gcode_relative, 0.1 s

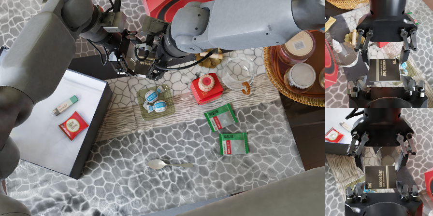R 506 -78 157, 16 30 -94, 87 -50 -1, 70. L 523 -52 156, -24 -41 -88, -87 50 0, 78. Camera 124 11 1200, 24 -8 -97, -31 -95 0

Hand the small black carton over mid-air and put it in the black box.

T1 G91 G1 X0.0 Y0.0 Z0.0 A0.0 B0.0 C0.0 S54.5
T2 G91 G1 X0.0 Y0.0 Z0.0 A-0.1 B0.0 C0.1 S54.1
